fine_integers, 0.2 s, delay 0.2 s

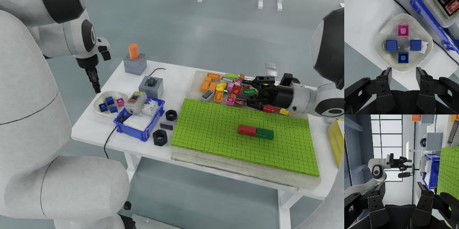R 514 -81 166, -1 100 0, 0 0 -100, 54. L 472 485 94, -1 0 -100, -76 -65 1, 43. Camera -115 2 679, 65 18 -74, 26 -96 0
51438,-8115,16616,-15706,-4,75,5428,47240,48509,9391,28511,-13088,-135,4260

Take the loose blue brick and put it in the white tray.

51438,-8114,16617,-15714,9,70,5444,47130,48528,9601,28506,-13084,-114,4258
